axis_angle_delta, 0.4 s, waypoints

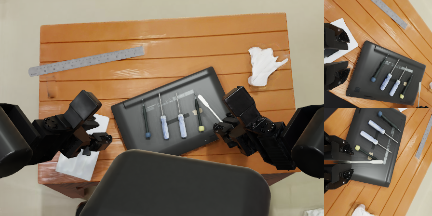R 299 -148 87, 38 28 -88, 59 -81 0, 7. L 297 164 84, 24 -37 -90, -77 -63 6, 26. Camera 109 18 1106, 23 -1 -97, -5 -100 0

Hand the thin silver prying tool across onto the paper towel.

right position: 2.1 6.3 0.5; rotation: -0.01 -0.01 1.00 25.0; gripper: 0.0
left position: 2.7 -3.4 3.0; rotation: -0.24 -0.24 -0.94 25.1; gripper: 2.2
